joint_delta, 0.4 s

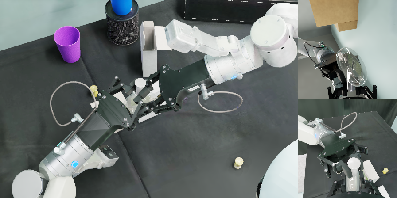R joints 67 45 -78 -99 59 24 27, 443 46 219, 19 85 -50, 98 -22 0, 28. L joints -27 41 49 -81 117 32 48, 444 58 255, 32 -88 34, 94 34 0, 16. Camera 6 207 961, 50 -19 -85, -36 -93 0

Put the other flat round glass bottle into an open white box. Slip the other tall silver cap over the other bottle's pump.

R500500500500500500500472 L499499501500501499501516
